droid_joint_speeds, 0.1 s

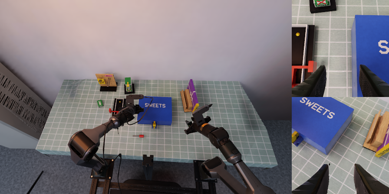R joints 24 46 -36 1 41 -7, 213 -192 223, 60 30 -74, 51 -86 6, 29. L joints -37 89 -51 37 30 -66, 332 130 136, 58 -3 -82, -2 -100 2, 39. Camera -126 20 1053, 50 3 -86, 2 -100 -2

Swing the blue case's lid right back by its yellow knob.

[0.00, 0.00, 0.00, 0.00, 0.00, 0.00, 0.69, -0.54, 0.09, -0.12, -0.04, 0.38, -0.38, 0.61]
